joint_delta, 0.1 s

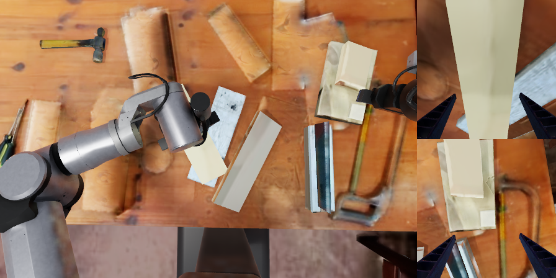R joints -91 -84 95 -87 -99 60 -52, 441 -402 138, 24 -6 -97, -25 -97 -1, 102. L joints -73 42 -65 -94 74 86 -6, 369 85 61, 3 1 -100, 48 -88 1, 103. Camera 291 5 833, 8 4 -100, 1 -100 -4

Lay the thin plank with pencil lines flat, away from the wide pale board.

R500500500500500500500501 L511494492510488485506500
